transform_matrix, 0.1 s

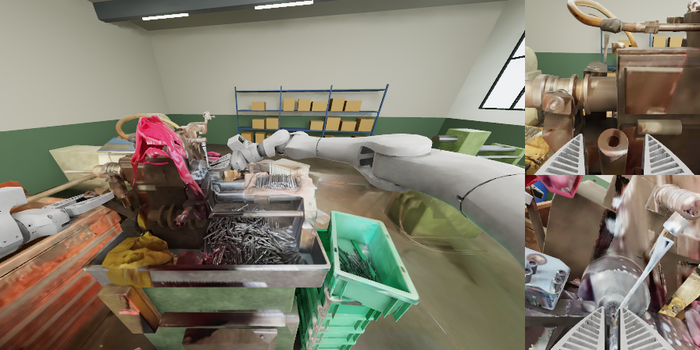R 671 255 92, 17 91 -38, 91 0 42, 12. L 462 576 77, 98 0 -17, 0 -100 1, 58. Base. Camera 57 24 359, 89 1 -45, 1 -100 0
right matrix: -0.380 0.909 0.174 0.671 0.419 0.001 0.908 0.255 0.825 0.418 -0.381 0.092; gripper: 0.012
left matrix: 0.173 0.002 0.985 0.462 0.006 -1.000 0.001 0.576 0.985 0.005 -0.173 0.077; gripper: 0.058
base: 0.000 0.000 0.000

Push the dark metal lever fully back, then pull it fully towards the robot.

right matrix: -0.380 0.908 0.174 0.672 0.418 0.001 0.908 0.255 0.825 0.418 -0.380 0.092; gripper: 0.013
left gripper: 0.057
